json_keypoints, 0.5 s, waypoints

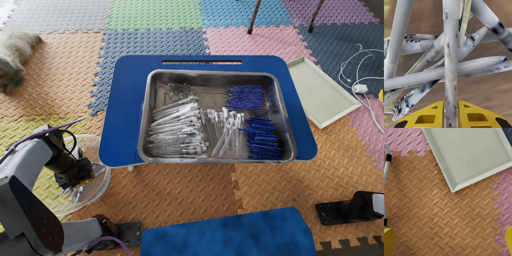R 273 -439 91, 47 2 -88, 1 -100 -1, 93. L 179 488 -193, -13 -7 -99, 45 -89 0, 8. Camera 20 170 474, 45 -8 -89, -9 -99 5
{"right": {"points": [215.9, -440.7, 197.0, 272.5, -382.4, 92.2, 273.1, -495.3, 90.6]}, "left": {"points": [195.2, 496.8, -74.3, 185.5, 475.8, -192.9, 173.1, 500.4, -193.0]}}

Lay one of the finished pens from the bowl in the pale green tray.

{"left": {"points": [196.8, 499.5, -31.7, 185.4, 481.7, -150.2, 176.3, 499.5, -150.3]}}
